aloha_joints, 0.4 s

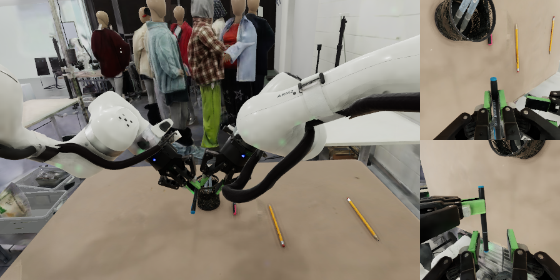R joints 84 -23 -45 -143 17 153 26, 395 -33 187, 8 58 -81, 2 -82 -58, 36. L joints -26 -5 -8 -133 -51 139 2, 429 18 158, 0 -61 -79, 0 -79 61, 9. Camera -148 -82 579, 90 7 -43, 5 -100 -7
[-0.461, -0.087, -0.134, -2.313, -0.884, 2.426, 0.031, 0.12, 1.458, -0.394, -0.778, -2.492, 0.298, 2.663, 0.457, 0.45]

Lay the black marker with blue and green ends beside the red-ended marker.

[-0.473, -0.058, -0.149, -2.283, -0.881, 2.443, 0.006, 0.01, 1.511, -0.420, -0.845, -2.482, 0.364, 2.610, 0.392, 0.45]
